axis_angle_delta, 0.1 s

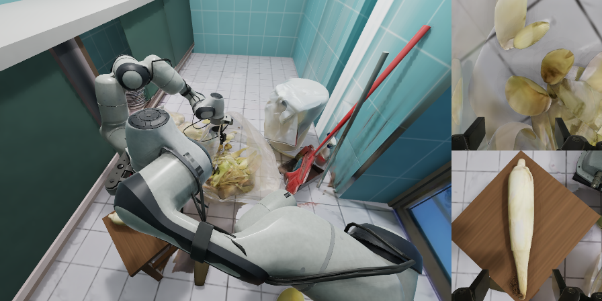R -181 -64 449, -12 23 -97, 89 45 0, 70. L 446 109 103, -2 0 -100, -21 -98 0, 76. Camera -287 -389 983, 58 34 -74, 51 -86 0

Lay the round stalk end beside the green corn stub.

right position: 0.0 0.0 0.0; rotation: -0.57 -0.40 -0.72 0.1; gripper: 6.9
left position: 0.8 -1.2 -3.5; rotation: -0.02 -0.06 1.00 10.3
